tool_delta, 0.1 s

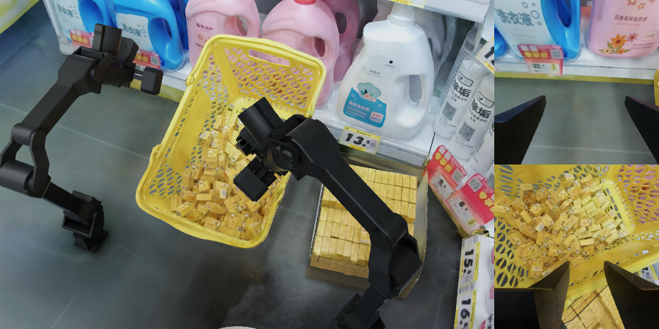R 50 745 613, -11 80 59, 69 -36 62, 36. L -276 787 933, 28 65 71, 93 0 -36, 86. Camera 1064, 0 78 63, 100 0 0

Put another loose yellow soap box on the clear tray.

R533478559496487497501 L500500500
